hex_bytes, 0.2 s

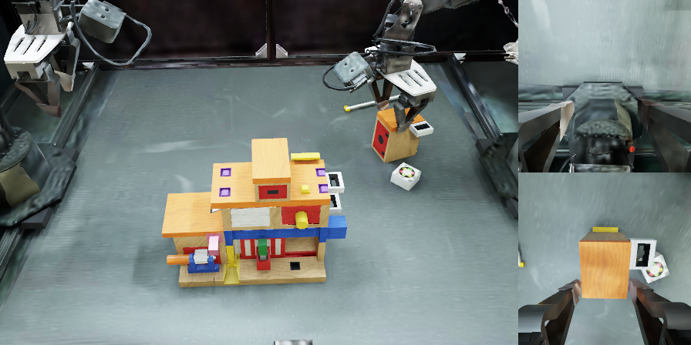R 224 501 653, 0 100 1, 33 1 -94, 52. L -305 377 560, 0 100 0, 0 0 -100, 59. Camera 586, -2 70 72, 100 3 0

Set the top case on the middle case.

8037FA7F8800800800D32800800800800800800060
